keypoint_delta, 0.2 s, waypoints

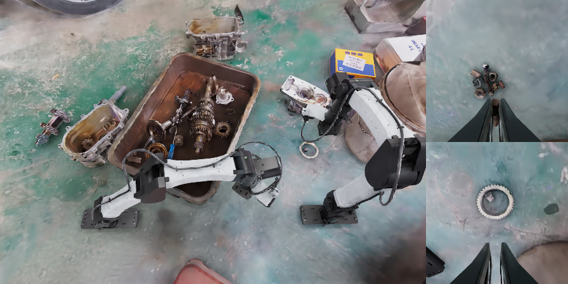R 403 778 449, 0 100 -1, 44 1 90, 12. L 131 850 260, 20 98 4, -61 16 -78, 10. Camera 928, 0 88 47, 100 0 0

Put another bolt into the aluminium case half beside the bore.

R499499500503501504499500496 L431434524512498505498501492
